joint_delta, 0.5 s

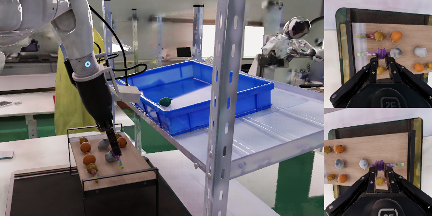R joints 105 -73 -78 77 -109 -76 153, 513 -37 258, 29 22 -93, 1 -97 -23, 14. L joints -108 53 81 -77 99 76 -133, 507 198 253, 28 -17 -94, 1 -98 18, 16. Camera 349 -890 620, 32 91 -27, 94 -33 0

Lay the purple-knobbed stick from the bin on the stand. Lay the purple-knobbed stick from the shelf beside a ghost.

R468474472489458525538518 L534518516514527478494516
